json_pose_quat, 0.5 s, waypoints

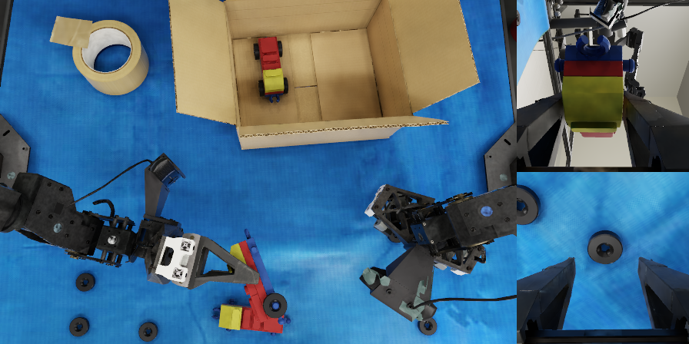R -85 -223 38, 1 -2 -100, 56 83 -1, 42. L -147 17 155, -20 -98 0, 0 0 100, 31. Camera -135 11 681, 21 -2 -98, 1 -100 2
{"right": {"position": [-0.085, -0.223, 0.038], "rotation": [0.006, 0.290, 0.957, -0.008], "gripper": 0.042}, "left": {"position": [-0.147, 0.017, 0.155], "rotation": [0.703, 0.704, -0.073, -0.073], "gripper": 0.031}}

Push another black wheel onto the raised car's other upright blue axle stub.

{"right": {"position": [-0.083, -0.228, 0.027], "rotation": [0.013, 0.287, 0.958, -0.018], "gripper": 0.043}, "left": {"position": [-0.148, 0.018, 0.151], "rotation": [0.699, 0.708, -0.075, -0.074], "gripper": 0.020}}
